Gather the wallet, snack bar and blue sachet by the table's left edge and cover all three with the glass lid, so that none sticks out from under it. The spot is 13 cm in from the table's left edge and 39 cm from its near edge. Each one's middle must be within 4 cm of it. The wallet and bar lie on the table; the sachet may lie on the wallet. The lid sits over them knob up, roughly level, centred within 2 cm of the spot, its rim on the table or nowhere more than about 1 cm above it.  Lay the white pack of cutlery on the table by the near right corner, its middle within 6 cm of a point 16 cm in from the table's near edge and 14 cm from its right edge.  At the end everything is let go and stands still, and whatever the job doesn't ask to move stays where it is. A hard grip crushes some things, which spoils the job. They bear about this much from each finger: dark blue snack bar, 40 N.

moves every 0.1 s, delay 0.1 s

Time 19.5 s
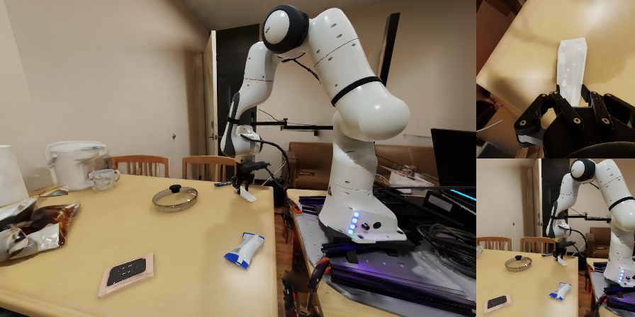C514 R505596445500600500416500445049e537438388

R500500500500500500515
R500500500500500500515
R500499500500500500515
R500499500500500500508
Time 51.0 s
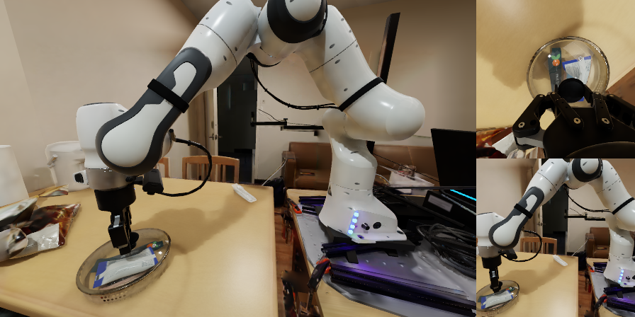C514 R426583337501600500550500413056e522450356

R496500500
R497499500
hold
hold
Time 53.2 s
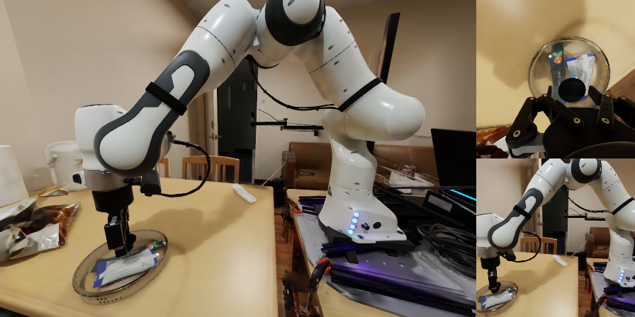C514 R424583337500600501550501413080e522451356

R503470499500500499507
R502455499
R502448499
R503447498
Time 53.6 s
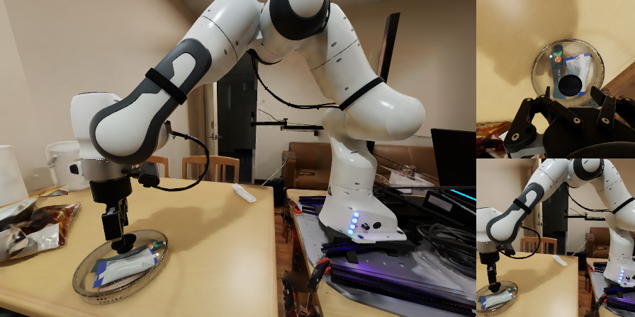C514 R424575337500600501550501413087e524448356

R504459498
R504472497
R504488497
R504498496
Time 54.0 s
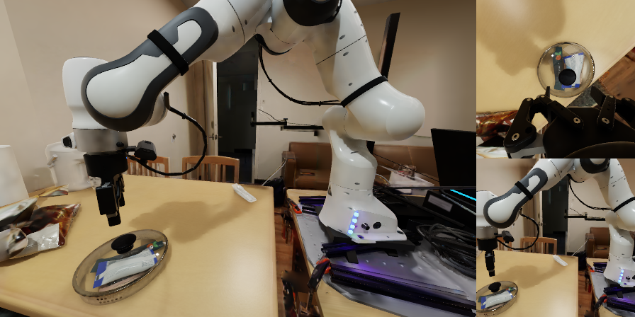C514 R424561338500600501549501413087e529442357

R504503496
R503504496
R503503496
R501502497
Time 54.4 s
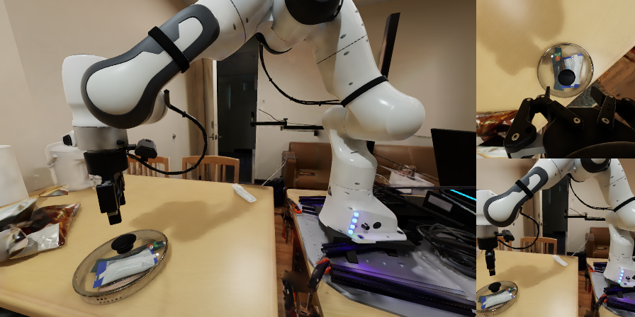C514 R425561337501600502550501413087e530441357

R500501498
hold
hold
hold
hold
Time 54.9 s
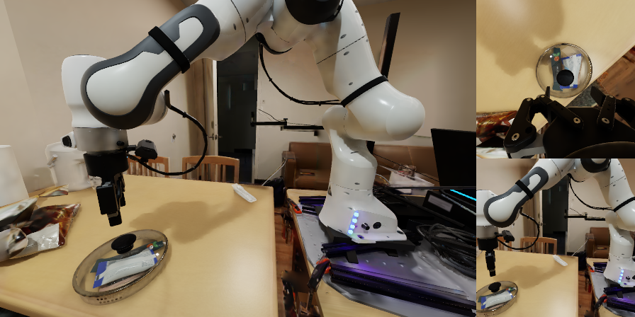C514 R425561337501600501550501413087e530441357

hold
hold
hold
hold
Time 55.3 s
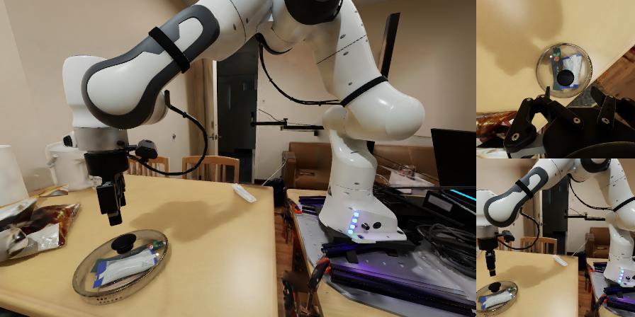C514 R425561337501600501550500413087e530441357

hold
hold
hold
hold
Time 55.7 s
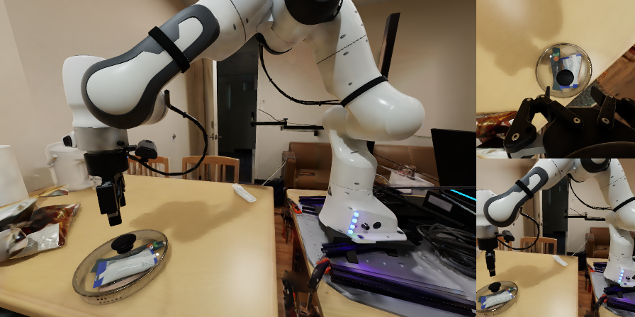C514 R425561337501600501549500413087e530441357

hold
hold
hold
hold
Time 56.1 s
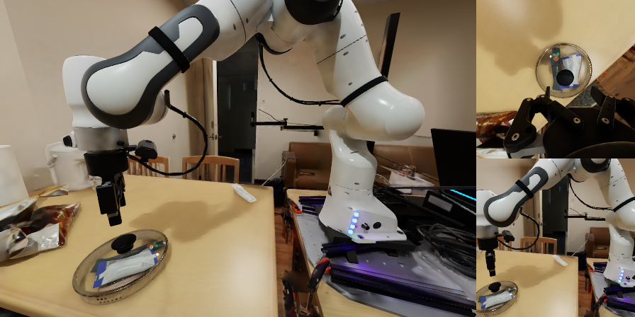C514 R425561337501600501549500413087e530441357

done
